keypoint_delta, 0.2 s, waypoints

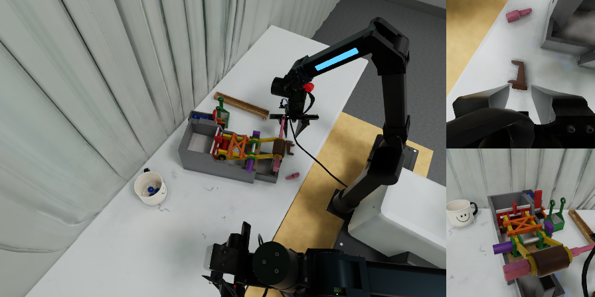R 241 813 543, -1 90 -43, -100 0 4, 32. L -35 593 73, -84 53 14, -17 0 -99, 44. Camera 874, -1 86 52, 100 1 0

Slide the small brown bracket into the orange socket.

R504500494492501502501503508 L500499500498497495498496504
